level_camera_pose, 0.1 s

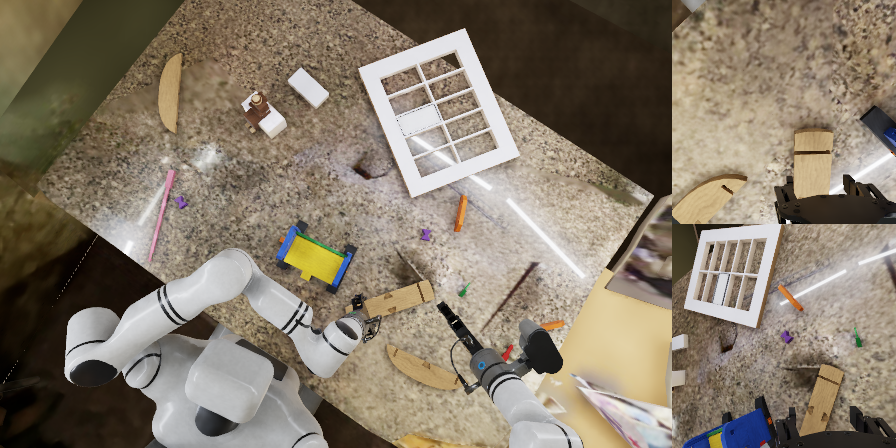R 236 950 -84, -20 87 45, 55 48 -68, 61. L 79 1107 -85, 24 97 8, -32 0 95, 61. Camera 1163, 1 99 11, 100 -1 0
R559738229480587545555548432061 L520777229524597508468500595061

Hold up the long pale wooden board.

R559738229480587545555548432062 L520779229524597508468500595062
